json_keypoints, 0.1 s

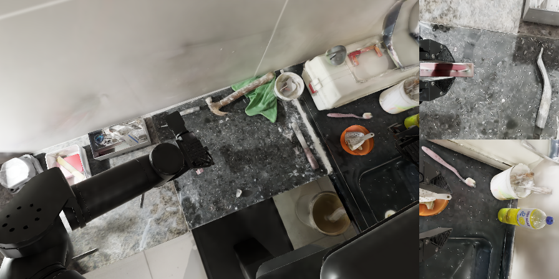R 161 -548 153, 10 -52 -85, -98 -18 0, 60. L 336 128 69, 3 0 -100, 16 -99 0, 24. Camera 216 131 894, 20 -10 -97, -34 -94 2
{"right": {"points": [149.9, -485.5, 255.2, 200.8, -540.6, 153.4, 122.1, -554.9, 153.3]}, "left": {"points": [332.8, 127.3, 189.3, 339.6, 105.7, 69.4, 332.3, 149.4, 69.3]}}

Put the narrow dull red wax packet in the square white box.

{"right": {"points": [149.9, -485.5, 255.2, 201.0, -540.6, 153.4, 121.9, -555.0, 153.3]}, "left": {"points": [398.1, 256.0, 195.8, 418.5, 255.3, 77.1, 412.6, 274.4, 77.7]}}
